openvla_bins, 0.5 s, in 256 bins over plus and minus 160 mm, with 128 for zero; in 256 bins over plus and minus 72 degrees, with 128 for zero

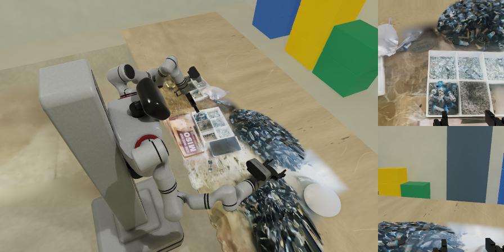R 400 185 1064, 77 -29 58, 61 60 -52, 63. L 36 -110 1344, 38 56 74, 31 68 -67, 63. Camera 1105, 0 -65 -76

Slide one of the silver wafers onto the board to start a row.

128 128 128 128 128 128 255 80 200 101 121 100 144 255
